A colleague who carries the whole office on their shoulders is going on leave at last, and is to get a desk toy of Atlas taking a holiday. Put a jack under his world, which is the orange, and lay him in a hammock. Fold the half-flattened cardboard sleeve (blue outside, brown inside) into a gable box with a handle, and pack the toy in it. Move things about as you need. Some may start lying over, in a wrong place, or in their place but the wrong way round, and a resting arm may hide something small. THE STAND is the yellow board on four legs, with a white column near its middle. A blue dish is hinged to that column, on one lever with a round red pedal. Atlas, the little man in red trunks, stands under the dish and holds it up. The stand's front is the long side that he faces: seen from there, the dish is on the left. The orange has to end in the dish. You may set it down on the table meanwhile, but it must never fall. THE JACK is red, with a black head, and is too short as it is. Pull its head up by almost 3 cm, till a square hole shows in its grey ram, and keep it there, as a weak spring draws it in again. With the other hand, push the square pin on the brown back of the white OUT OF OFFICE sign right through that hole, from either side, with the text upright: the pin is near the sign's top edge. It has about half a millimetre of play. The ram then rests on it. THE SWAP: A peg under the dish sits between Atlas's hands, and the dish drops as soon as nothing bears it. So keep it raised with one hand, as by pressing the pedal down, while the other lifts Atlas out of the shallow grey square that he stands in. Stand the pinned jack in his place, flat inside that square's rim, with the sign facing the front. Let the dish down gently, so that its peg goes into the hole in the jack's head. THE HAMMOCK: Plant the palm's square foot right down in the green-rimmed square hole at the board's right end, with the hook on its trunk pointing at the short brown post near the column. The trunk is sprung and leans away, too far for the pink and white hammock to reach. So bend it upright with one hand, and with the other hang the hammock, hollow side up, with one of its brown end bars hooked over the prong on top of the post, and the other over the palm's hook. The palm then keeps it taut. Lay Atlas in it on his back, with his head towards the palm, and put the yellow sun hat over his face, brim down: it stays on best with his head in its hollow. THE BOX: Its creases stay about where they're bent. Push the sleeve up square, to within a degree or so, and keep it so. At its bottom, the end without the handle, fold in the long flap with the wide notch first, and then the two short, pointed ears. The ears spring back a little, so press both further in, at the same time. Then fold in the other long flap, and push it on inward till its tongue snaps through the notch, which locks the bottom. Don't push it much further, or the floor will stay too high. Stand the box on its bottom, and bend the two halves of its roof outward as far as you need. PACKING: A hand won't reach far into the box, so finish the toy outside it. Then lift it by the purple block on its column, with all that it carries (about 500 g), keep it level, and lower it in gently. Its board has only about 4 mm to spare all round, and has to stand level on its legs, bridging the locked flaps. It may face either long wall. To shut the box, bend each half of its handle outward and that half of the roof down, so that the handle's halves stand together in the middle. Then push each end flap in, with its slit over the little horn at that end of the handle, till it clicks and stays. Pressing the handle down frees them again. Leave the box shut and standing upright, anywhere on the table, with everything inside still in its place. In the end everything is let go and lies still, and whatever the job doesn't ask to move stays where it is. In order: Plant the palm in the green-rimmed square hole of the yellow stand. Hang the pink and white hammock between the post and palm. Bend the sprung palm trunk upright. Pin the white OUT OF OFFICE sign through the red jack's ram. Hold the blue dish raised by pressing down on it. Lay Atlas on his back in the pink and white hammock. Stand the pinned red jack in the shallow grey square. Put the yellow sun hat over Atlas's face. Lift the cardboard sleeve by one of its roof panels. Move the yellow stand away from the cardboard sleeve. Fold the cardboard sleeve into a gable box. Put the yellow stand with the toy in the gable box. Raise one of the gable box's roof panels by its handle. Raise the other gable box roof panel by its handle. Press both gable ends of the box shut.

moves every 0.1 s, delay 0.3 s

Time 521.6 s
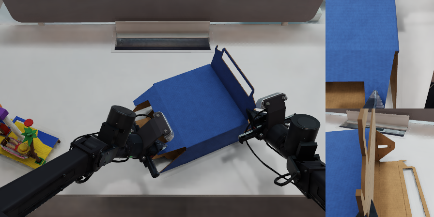C558 R555677360459536584591508541003 L499684335567567531540502408000

R501510498497500499498 L512523504
R501510498497500499498 L515520506
R501509498497500500498 L517518507
R501507498497500500498 L519513508
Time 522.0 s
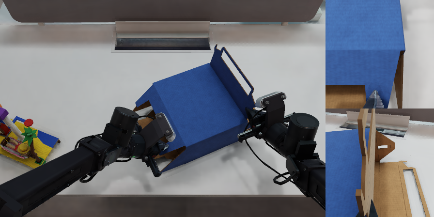C558 R555677360459536584591508541003 L501690337567567531540502408000

R500505498497500499498 L520510508
R500503497497500499498 L513506505
R500502497497500500498 L506503502
R499502498 L502501502
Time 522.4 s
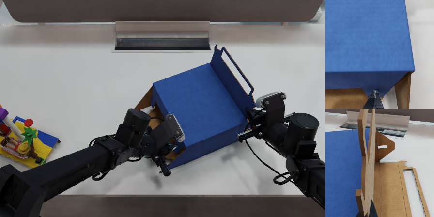C558 R555677360459536584591508541003 L507695340567568530539502408000

R498502498 L502501502
R497501498 L492496496502499496500
R497501498 L484492492503499492500
R497502498 L482489490503500491500
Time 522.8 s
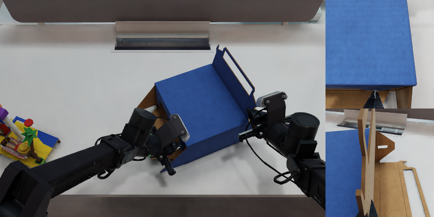C558 R556677360461537584591508540003 L509696340567568530540502408000

R497502498 L486489493503500492500
R498501498 L491491492502501495500
R497501498 L494493491
R497502498 L495494492
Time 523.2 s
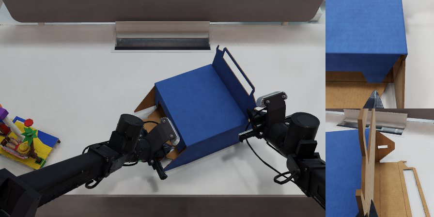C558 R556677360461538584591508540003 L504694338571562533541502409000

R498501499 L495495493
R497501499 L495497493
R497501498 L495498492
R498501498 L495499492
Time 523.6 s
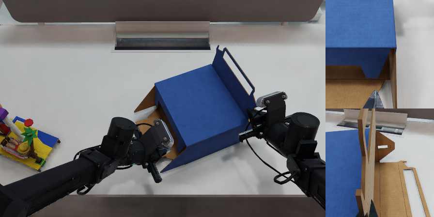C558 R556677360460538584591508540003 L502690335574558534540503408000

R497501499 L496499493
R497502499 L497501495
R498501498 L498502496
R498501498 L498503497
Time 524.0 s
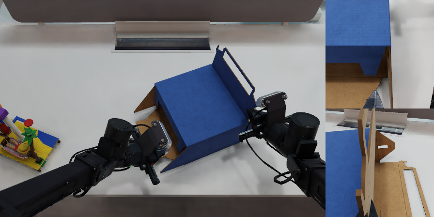C558 R556677360460538584591508540003 L501689333574558534540503408000

R497502499 L498502497
R498501499 L499502497
R498501499 L499502497
R497501499 L499503497
R497501499 L499503497
R498501499 L499502497
R498502498 L499502498
R498501498 L499502498
R498501499 L499502497
R497501499 L499502497
R497501499 L502502485
R498501499 L506502473
R498501499 L508508473
R497501499 L507514480
